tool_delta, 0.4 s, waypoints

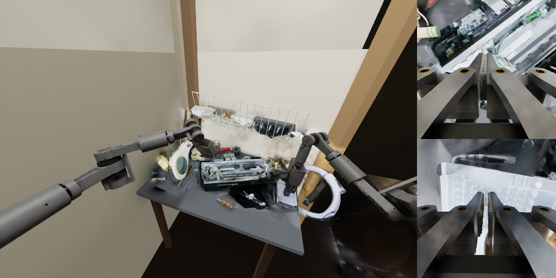R 408 625 506, -1 100 1, 27 -1 96, 5. L 18 508 643, 28 87 41, 83 -1 -55, 0. Base. Camera 675, 0 50 87, 100 1 0

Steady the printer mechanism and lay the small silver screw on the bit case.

R500500500500500500516 L500501500499500500500
